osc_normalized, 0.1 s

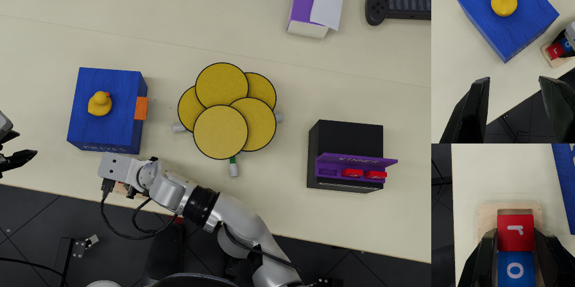R 229 202 23, 4 55 -84, 100 -8 0, 32. L 234 351 211, 46 -29 -84, -55 -83 -1, 44. Camera 134 -1 846, 24 4 -97, 16 -99 0

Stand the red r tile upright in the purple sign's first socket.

[0.000, 0.000, 0.000, 0.000, 0.000, 0.000, 0.46, 0.000, 0.000, 0.000, 0.000, 0.000, 0.000, -0.06]
